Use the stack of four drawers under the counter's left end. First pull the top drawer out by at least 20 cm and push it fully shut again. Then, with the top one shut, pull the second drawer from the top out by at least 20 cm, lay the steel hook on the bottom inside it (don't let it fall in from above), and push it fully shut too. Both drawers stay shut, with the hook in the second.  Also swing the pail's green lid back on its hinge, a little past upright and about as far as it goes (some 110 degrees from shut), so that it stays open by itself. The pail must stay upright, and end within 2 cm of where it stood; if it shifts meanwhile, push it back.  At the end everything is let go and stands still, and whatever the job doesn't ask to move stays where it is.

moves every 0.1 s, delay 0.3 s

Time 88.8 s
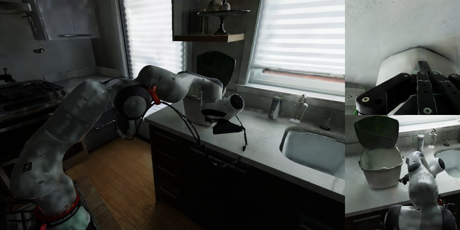C527 R554626476490568572401498488001e456546381

R515492470
R516482462499500499532
R514471456499499499523
R513460450499498499540
R512453446498498499540
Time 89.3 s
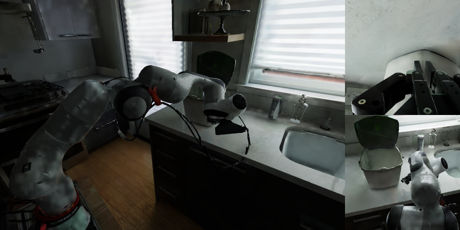C527 R558625471492569572401499490014e457545379

R509456450498498499540
R506463456498498500540
R501478471497498500540
R498490483497498500532
R496497492497499500523
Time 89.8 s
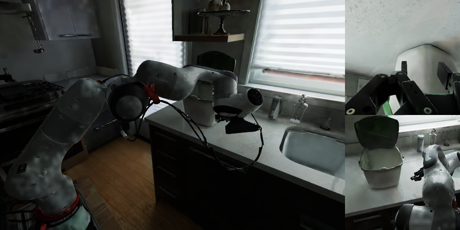C527 R565611455492568573401500490052e458542372

R495500495497499500514
R495500494497499500505
R496500494
R496499494
R497498495
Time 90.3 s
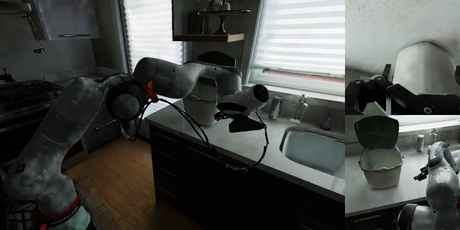C527 R565607451492568573401500489089e457540370

R497498496
R497499498
R497500499
R498501500
R499501500
